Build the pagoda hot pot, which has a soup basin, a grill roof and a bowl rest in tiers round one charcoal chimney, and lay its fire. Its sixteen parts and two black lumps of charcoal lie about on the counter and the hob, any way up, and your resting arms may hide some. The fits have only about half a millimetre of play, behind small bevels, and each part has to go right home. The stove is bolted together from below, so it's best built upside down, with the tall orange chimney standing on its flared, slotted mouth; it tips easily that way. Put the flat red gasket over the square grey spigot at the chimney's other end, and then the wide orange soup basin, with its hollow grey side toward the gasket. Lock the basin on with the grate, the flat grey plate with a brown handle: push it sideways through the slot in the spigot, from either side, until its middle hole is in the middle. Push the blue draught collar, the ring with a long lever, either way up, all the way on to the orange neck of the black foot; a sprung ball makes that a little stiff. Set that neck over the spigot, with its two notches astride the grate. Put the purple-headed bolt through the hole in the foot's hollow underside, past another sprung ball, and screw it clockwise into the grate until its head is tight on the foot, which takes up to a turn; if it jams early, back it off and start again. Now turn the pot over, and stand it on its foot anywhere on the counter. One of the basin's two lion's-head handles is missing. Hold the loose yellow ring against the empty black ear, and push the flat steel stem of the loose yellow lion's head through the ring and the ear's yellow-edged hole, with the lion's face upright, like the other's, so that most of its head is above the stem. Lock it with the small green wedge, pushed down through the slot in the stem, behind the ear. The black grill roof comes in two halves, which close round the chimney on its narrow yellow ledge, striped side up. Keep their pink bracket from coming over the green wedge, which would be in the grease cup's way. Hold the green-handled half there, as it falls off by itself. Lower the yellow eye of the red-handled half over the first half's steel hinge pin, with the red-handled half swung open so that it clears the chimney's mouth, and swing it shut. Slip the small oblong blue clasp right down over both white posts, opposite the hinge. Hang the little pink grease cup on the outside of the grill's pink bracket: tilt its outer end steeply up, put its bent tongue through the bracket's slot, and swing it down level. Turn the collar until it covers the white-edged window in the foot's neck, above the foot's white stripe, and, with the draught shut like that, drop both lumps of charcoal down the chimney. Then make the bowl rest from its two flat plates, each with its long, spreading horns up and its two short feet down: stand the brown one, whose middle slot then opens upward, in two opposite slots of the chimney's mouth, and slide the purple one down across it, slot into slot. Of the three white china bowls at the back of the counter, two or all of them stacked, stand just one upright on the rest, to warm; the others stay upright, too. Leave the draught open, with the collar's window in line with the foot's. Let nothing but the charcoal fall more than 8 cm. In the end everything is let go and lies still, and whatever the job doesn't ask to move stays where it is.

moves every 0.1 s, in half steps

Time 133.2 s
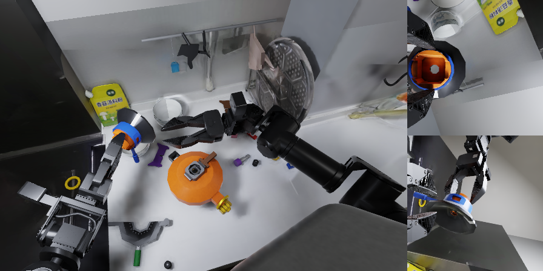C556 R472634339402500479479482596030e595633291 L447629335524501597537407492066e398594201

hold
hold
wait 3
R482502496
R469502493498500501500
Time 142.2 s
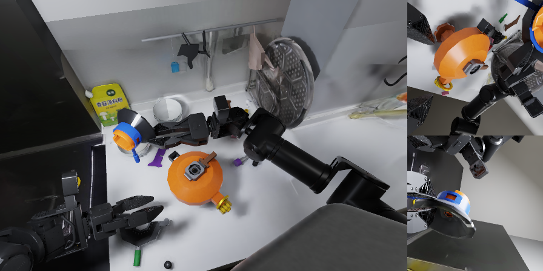C556 R461634337402500480480480596013e588633292 L473654299587529539547429448080e397588204

R508476518535504500490e509482514
R512462526551504500490e513470522
R517452523564502499490e518462527
R519446515574500499490e524454528
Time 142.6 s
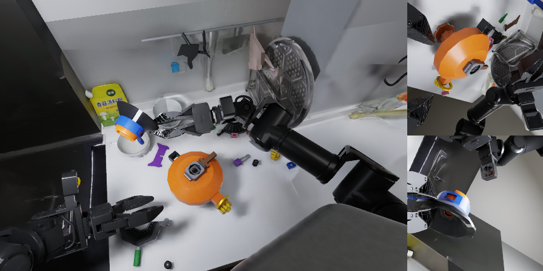C556 R464627342402508484482444581013e591627296 L473654299587529539547429448080e397588204

R524446502582494499490e526448529
R530454485585486495490e528442529
R539468474586480493490e531440526
R547486466582476491490e531438524
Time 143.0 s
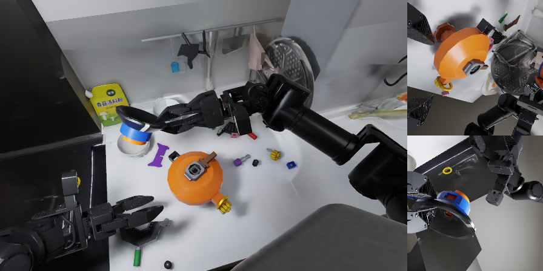C556 R472620337404522481473409531013e597616301 L473654299587529539547429448080e397588204

R555510466577472485490e533438518
R567528467570468482490e531440516
R578540475561468477490e530444511
R585550487551472475490e532450505
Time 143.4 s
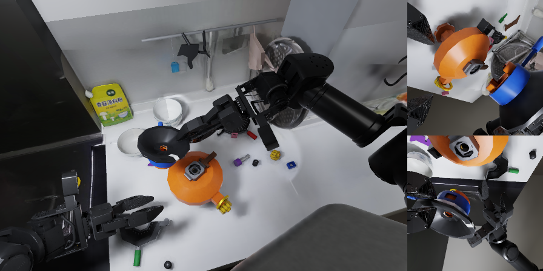C556 R487628330415547476458412477013e603605304 L473654299587529539547429448080e397588204

R584548493540476477490e528456503
R577540497532480479490e525464500
R559528502523486483490e516474500
R534514504512492491490e510484500
